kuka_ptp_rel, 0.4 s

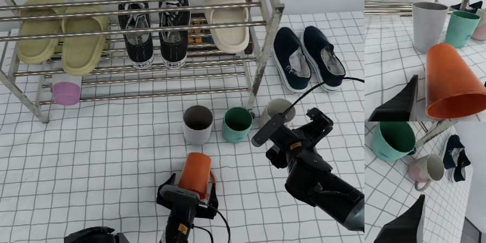R joints 35 75 -47 -55 50 22, 318 -232 197, 72 -25 -65, 42 -59 69, 99. L joints -80 113 -33 -65 -62 8, 237 4 56, 87 -30 -38, -30 -95 5, 99. Camera 8 31 837, 47 0 -88, -2 -100 -1

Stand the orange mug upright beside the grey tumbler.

R: PTP_REL {A1 8.45, A2 6.59, A3 -6.02, A4 4.10, A5 2.84, A6 -20.97}
R: GRIP(99.3)
L: PTP_REL {A1 10.66, A2 -18.26, A3 2.99, A4 -0.08, A5 9.60, A6 12.18}
L: GRIP(99.8)
